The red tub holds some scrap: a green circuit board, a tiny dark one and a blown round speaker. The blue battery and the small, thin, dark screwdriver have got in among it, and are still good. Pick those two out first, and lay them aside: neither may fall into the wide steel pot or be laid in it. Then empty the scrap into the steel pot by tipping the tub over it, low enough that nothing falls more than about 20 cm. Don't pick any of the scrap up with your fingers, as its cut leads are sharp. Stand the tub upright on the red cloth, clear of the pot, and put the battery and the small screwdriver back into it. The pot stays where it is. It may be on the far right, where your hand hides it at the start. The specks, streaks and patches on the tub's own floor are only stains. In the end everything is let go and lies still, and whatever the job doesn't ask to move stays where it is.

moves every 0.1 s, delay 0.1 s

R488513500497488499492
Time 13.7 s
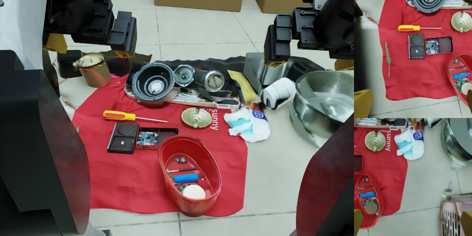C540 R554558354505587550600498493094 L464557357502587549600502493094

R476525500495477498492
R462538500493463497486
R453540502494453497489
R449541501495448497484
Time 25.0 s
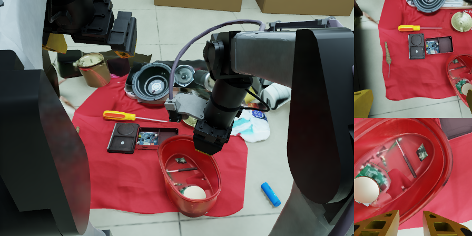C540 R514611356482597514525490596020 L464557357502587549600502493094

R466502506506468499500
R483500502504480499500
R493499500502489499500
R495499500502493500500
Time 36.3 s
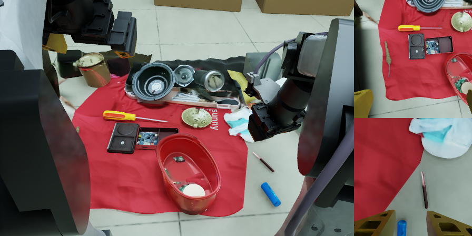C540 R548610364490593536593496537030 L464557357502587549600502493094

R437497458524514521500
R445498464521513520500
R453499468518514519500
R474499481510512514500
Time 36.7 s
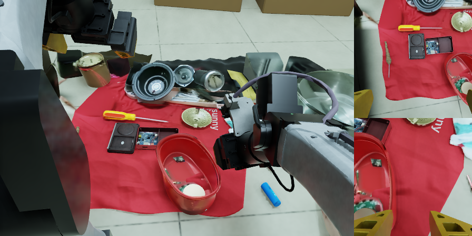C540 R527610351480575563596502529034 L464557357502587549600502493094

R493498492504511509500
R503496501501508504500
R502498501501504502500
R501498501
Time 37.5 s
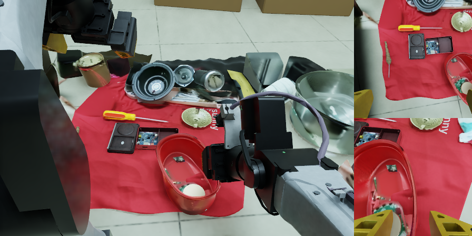C540 R523610347479569569598510520034 L464557357502587549600502493094

R500498500
hold
hold
hold
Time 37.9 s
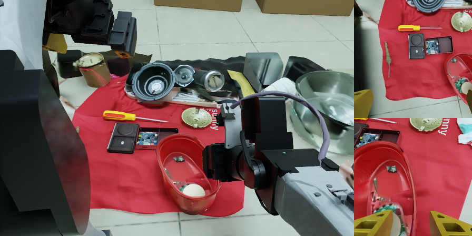C540 R523609347479569569598510520034 L464557357502587549600502493094

hold
R497510509
R495520517
R495527515
R497532507494500499500
R498527504496500499500
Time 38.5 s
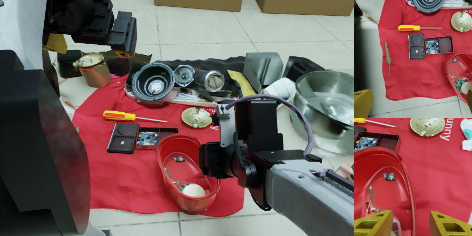C540 R522614353478567571597509521034 L464557357502587549600502493094

R498523505
R499518501
R500511499
R500504500
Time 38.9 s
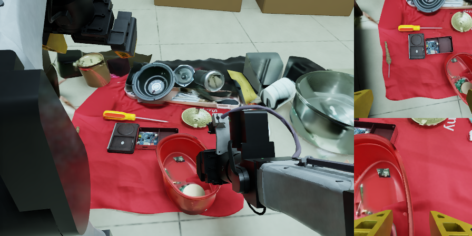C540 R521621354479569569597509521034 L464557357502587549600502493094

R499502501
R499502500
R499502500
hold
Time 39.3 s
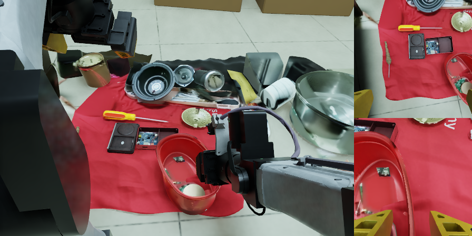C540 R521621354479569569597509521034 L464557357502587549600502493094

hold
hold
hold
hold
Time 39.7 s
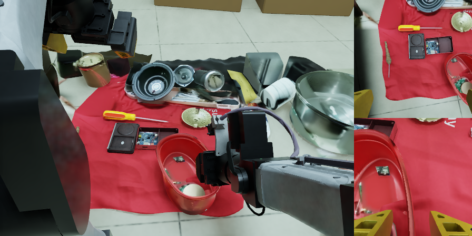C540 R521622354479570569597509520034 L464557357502587549600502493094

R500499501500500500474
R500499501500500500474
R500499501500500500489
hold
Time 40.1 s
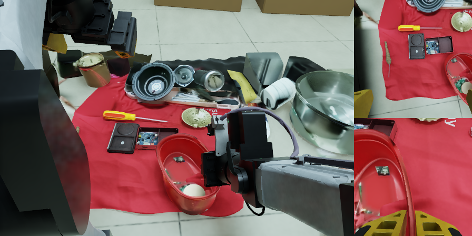C540 R521622354479570569597509520006 L464557357502587549600502493094

hold
hold
R500499501501500500494
R500499501501500500494
hold
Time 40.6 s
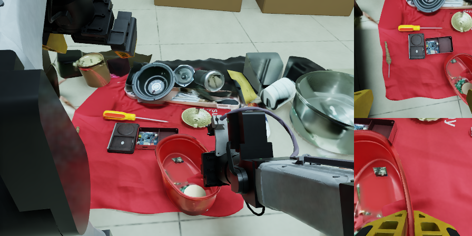C540 R521622354479570569597509520004 L464557357502587549600502493094

hold
hold
R499488503
R499478505
R498460506
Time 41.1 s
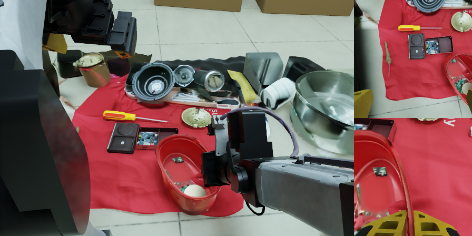C540 R521622353480571568598509520004 L464557357502587549600502493094

R497444508504500501498
R496431511507500502498
R495428510507500502498
R496435504505500502498
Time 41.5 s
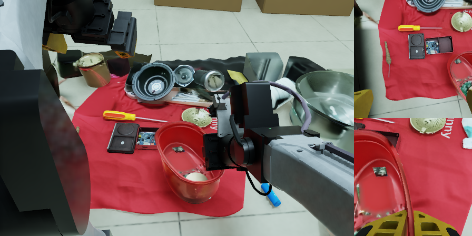C540 R521608354480573566598509520004 L464557357502587549600502493094

R497442499505500502498
R499459499505500502498
R499474500505500502498
R499486500503500501498
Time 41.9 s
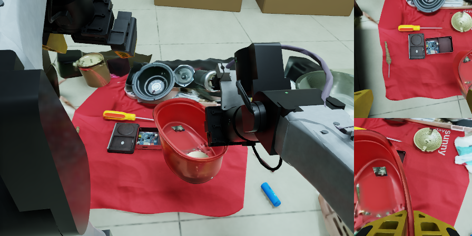C540 R521594354479571568597509520004 L464557357502587549600502493094

R499489499
R499489500
R499489500
R499489501
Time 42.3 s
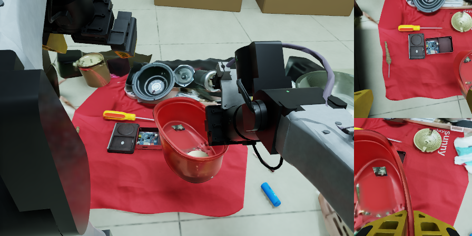C540 R521594354480571568598509520004 L464557357502587549600502493094

R499491500
R499496500
hold
hold
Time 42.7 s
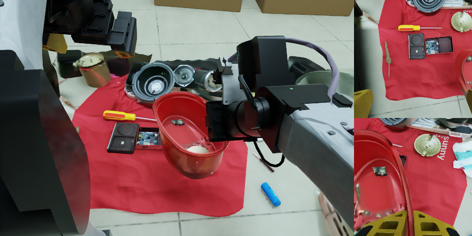C540 R521591354479569569597509520004 L464557357502587549600502493094

hold
R515500508
R530499516
R543500524
R545501527500495499498
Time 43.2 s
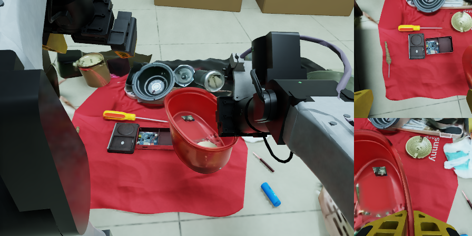C540 R528591357483569570598510515004 L464557357502587549600502493094

R545500529501492500498
R545498530502491500498
R545497530503490500498
R545497530503490500498
